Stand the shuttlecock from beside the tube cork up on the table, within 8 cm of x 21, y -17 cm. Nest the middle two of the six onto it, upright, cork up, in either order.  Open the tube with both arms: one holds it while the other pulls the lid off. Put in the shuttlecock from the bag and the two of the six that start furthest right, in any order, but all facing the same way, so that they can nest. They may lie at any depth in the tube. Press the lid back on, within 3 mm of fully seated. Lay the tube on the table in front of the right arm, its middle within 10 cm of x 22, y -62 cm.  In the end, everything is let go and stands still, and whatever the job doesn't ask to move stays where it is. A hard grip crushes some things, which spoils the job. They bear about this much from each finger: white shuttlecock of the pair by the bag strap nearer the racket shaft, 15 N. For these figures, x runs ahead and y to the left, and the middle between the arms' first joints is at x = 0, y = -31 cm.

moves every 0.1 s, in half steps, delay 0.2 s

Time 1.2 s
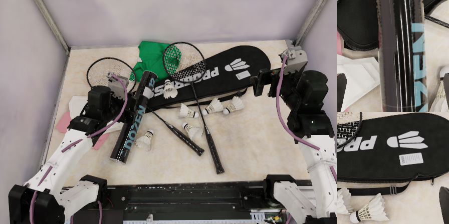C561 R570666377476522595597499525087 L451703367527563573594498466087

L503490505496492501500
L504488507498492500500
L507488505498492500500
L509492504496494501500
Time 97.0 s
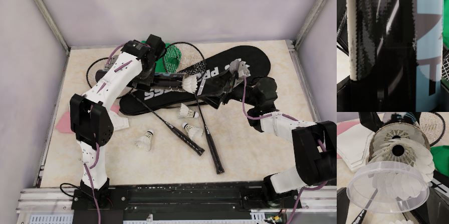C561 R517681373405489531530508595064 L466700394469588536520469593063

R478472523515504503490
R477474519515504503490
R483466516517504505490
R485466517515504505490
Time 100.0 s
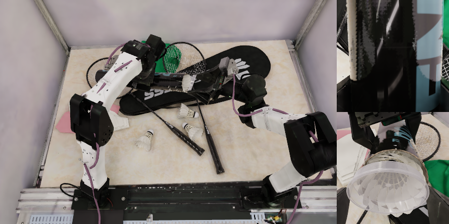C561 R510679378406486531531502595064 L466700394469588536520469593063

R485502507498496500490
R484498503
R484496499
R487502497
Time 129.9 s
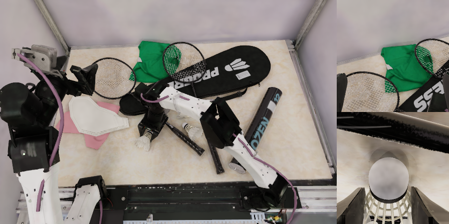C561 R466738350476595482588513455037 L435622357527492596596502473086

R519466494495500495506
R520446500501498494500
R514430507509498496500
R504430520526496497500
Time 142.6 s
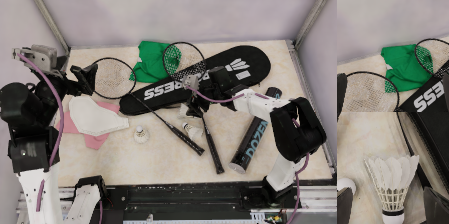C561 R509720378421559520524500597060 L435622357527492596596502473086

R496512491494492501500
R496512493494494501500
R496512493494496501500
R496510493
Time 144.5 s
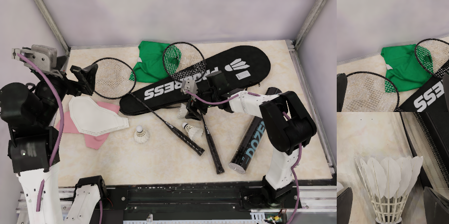C561 R507728379419556518521499598060 L435622357527492596596502473086

R502530500
R502528500
R502528498
R502532498
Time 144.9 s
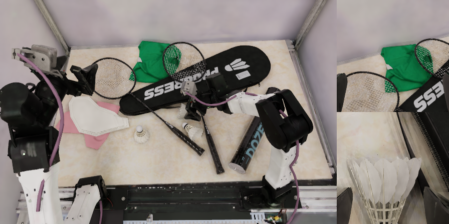C561 R506731380419556518521499598060 L435622357527492596596502473086

R501534496
R501526496
R503520495
R503514493
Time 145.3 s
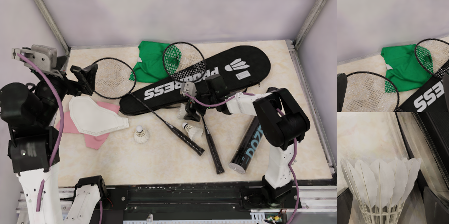C561 R506734380419556518522500598060 L435622357527492596596502473086

R503514493
R505514493
R504516491
R505514493
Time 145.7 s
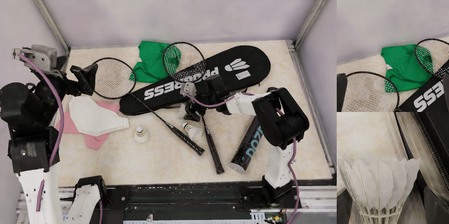C561 R506734380419555519522499598060 L435622357527492596596502473086

R502506498
R502504502
R504502501
R504502501
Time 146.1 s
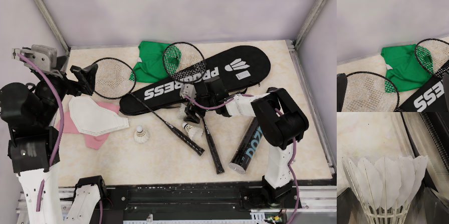C561 R506736379420556519523499597060 L435622357527492596596502473086

R504502499
R504502499
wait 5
R502504500
R500504500
R498506500
R496508501
R496508501
R496508501
R496508501
R496508501
R496508501
R498506500
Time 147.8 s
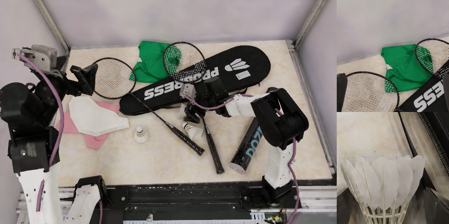C561 R506736380420556520524499597060 L435622357527492596596502473086

R500506498
R502504498
R502504498
R502504498
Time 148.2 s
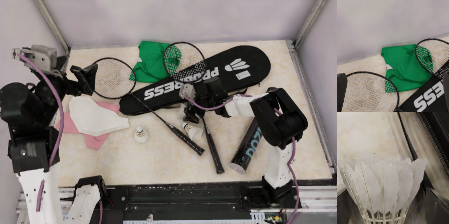C561 R505736380420556520523498597060 L435622357527492596596502473086

R502504498
R502504498
hold
R502504498
R502504498
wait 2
R502502498498500498495
R502502498498500500495
R502502498498500500491
R504502497500500500491
R501500496500498500491
R501500496500498500491
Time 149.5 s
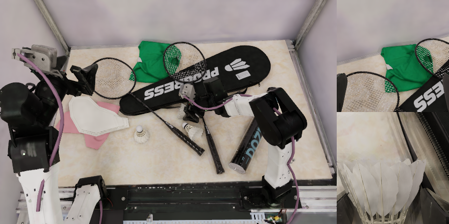C561 R505737380420556520524499597050 L435622357527492596596502473086

R499498496500498500491
R500498498502498500491
R500496500504498501491
R500496502504498499495
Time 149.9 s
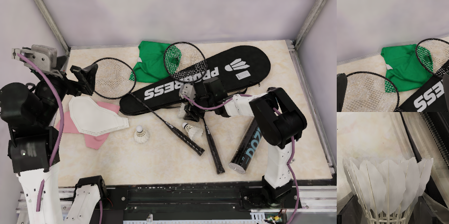C561 R505737379420557519524501597040 L435622357527492596596502473086

R500498502504498499495
R499492496502498500495
R501488494502500500506
R503480487
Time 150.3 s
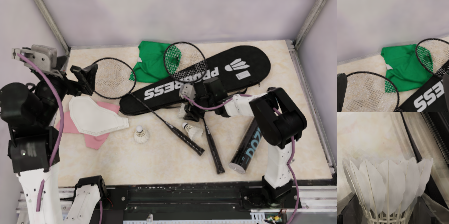C561 R505737379420557519524501597039 L435622357527492596596502473086

R504472481
R503460475500500498500
R501448473
R497434474504498497500
R492420473509496494500
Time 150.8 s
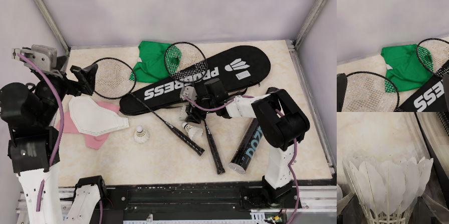C561 R508737375422560517524504597040 L435622357527492596596502473086

R487408478518492486500
R486404481524488479500
R479404488531482471500
R476404495538478468500
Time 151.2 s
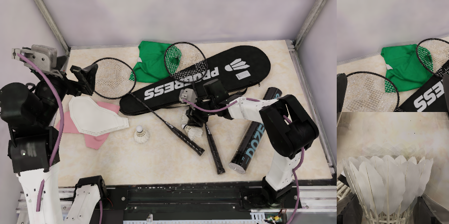C561 R509732368428568514522503598039 L435622357527492596596502473086

R473408497542474465500
R473414496542472465500
R471418496542470465500
R471420498542470467500
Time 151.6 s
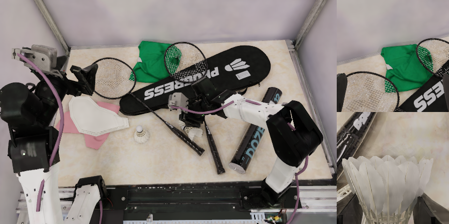C561 R505724364440579513507489599039 L435622357527492596596502473086

R471426498542468467500
R471434498540468467500
R471442498538468468500
R471452496536468468500
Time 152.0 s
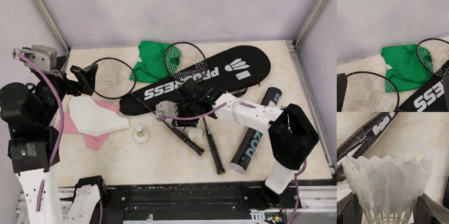C561 R501717360453587516486474596039 L435622357527492596596502473086

R471458496534468468500
R471458496534468468500
R467456497535466470500
R465454497535466470500
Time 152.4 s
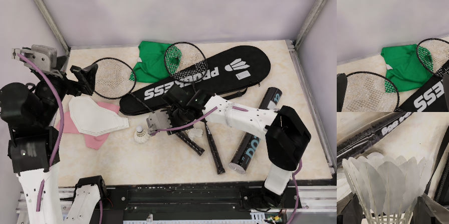C561 R498714357467592520464468588039 L435622357527492596596502473086

R464456495535466470500
R464456495535466472500
R466458495533466473500
R466458495533464473500
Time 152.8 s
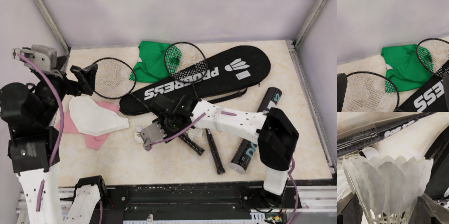C561 R494712353479594526443467575039 L435622357527492596596502473086

R464458495533464473500
R464458495533464473500
R464460493535464472500
R464462493535464474500
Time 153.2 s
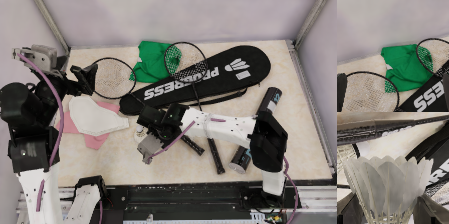C561 R491711350490594534425471559039 L435622357527492596596502473086

R462464494534464475500
R460466492532464477500
R460468492532466477500
R459470490532466479500
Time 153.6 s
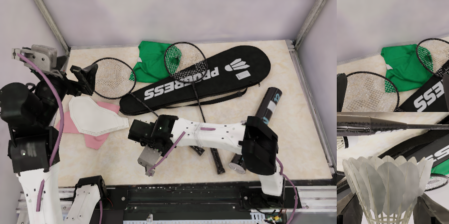C561 R487710347497590543411478540039 L435622357527492596596502473086

R461474488532466479500
R461476488530468479500
R466474495526476486500
R471476498524478489500
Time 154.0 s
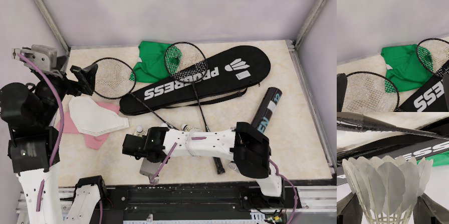C561 R483711343502585552403488522039 L435622357527492596596502473086

R473476499523482493500
R473476497523482493500
R474482495519484494500
R474488495519482492500
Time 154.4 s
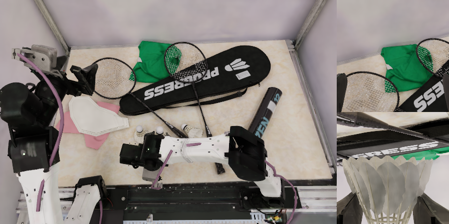C561 R482711342503581558401495512039 L435622357527492596596502473086

R477490497521482492500
R479486498519486494500
R480484500516490499500
R482482502513494503500
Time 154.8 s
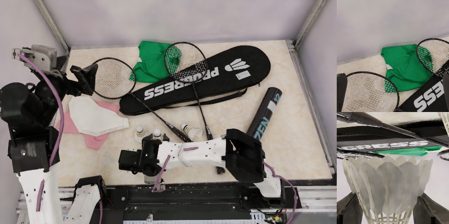C561 R480713341504578562400502504039 L435622357527492596596502473086

R482478504511496506500
R484478503512498508500
R484478503510498508500
R486482503508498507500
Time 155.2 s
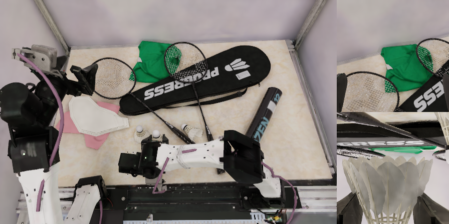C561 R480713341504577564400504502039 L435622357527492596596502473086

R490486502505498505500
R494488501
R496490501
R498492498
